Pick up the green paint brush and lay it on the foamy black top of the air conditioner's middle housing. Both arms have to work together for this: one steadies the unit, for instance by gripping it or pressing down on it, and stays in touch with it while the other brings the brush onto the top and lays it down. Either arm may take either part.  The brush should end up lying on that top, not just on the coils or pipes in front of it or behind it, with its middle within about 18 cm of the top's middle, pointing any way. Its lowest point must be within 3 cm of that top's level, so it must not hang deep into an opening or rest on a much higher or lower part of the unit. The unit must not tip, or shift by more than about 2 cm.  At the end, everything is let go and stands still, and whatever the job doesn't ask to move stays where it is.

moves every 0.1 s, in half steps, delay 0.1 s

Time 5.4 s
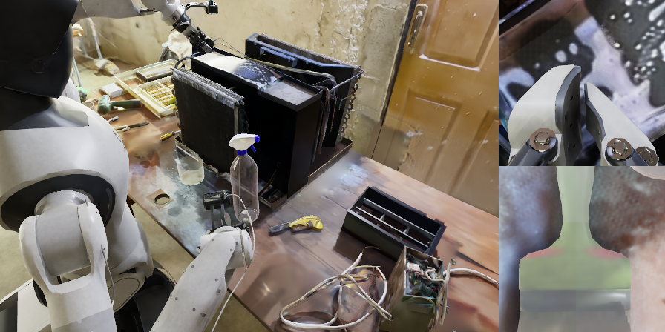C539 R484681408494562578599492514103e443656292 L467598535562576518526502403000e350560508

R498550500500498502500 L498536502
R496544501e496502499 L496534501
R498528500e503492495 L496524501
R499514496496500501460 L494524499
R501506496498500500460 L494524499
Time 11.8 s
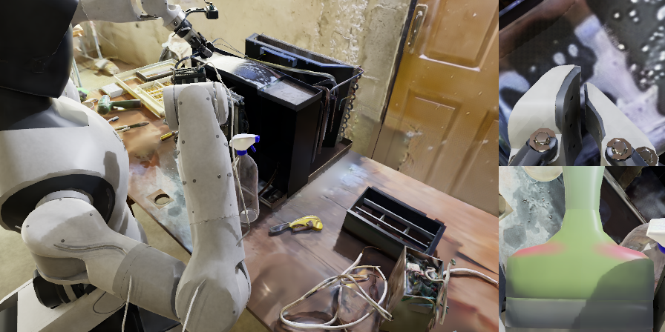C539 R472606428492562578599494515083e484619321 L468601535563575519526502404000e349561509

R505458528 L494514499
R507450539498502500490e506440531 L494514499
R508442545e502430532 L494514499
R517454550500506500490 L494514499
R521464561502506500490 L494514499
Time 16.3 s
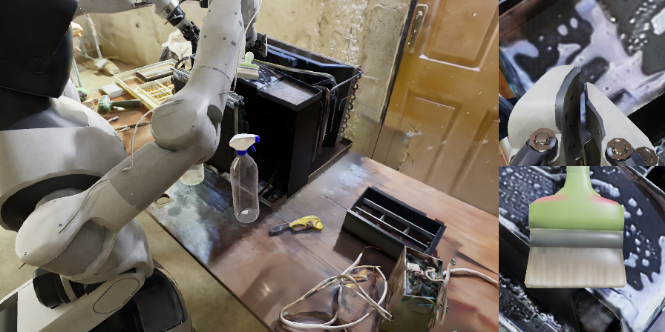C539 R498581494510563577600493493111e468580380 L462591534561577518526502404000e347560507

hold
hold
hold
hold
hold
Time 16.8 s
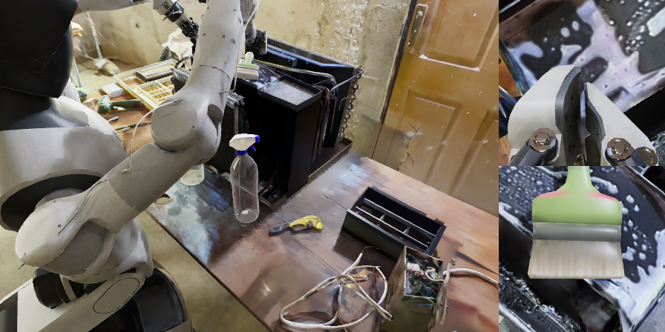C539 R498580493510563577600493493111e469579379 L462589534561577518526502404000e347559506

hold
hold
hold
hold
hold
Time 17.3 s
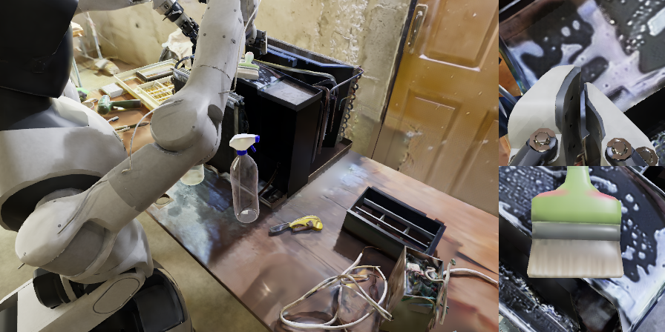C539 R498580493510563577600493493111e469579379 L462589534561577518527502404000e347559506

hold
hold
hold
hold
hold
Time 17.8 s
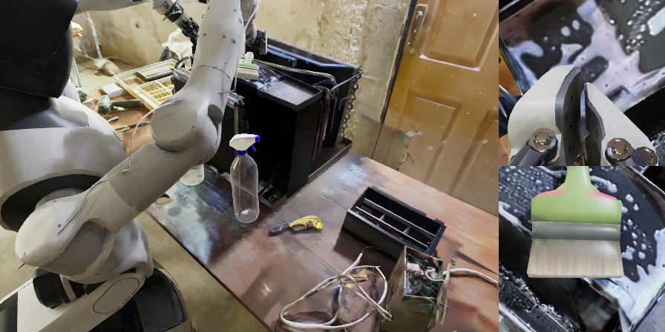C539 R498580493510563577600493493111e469579379 L462589534561577518527502404000e347559506

done
